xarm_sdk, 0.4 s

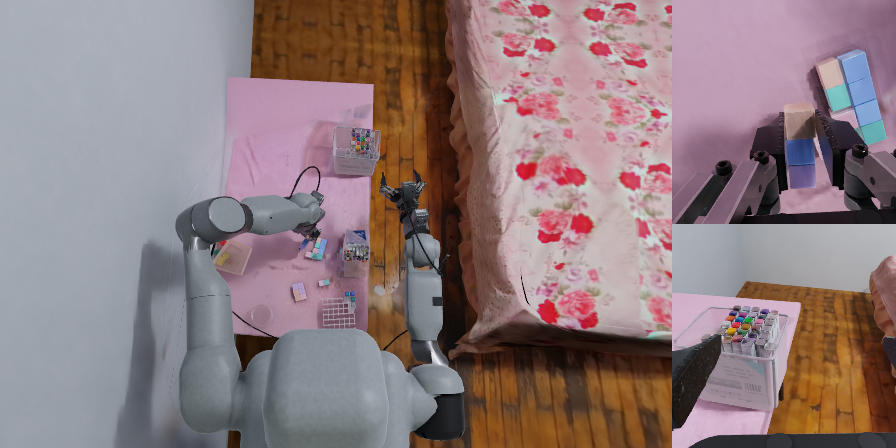R 665 -219 261, 96 13 -25, 14 -99 0, 100. L 498 74 56, 0 1 -100, -53 -85 -1, 19. Camera 56 -6 1448, 34 -1 -94, 1 -100 2
right.set_servo_cartesian([665.1, -218.5, 260.5, 179.4, -75.3, 8.6])
right.set_gripper_position(850)
left.set_servo_cartesian([497.5, 73.8, 56.4, -179.6, 0.0, -32.2])
left.set_gripper_position(158)

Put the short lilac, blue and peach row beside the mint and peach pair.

left.set_servo_cartesian([516.2, 71.4, 51.3, -179.7, 0.0, -24.3])
left.set_gripper_position(59)
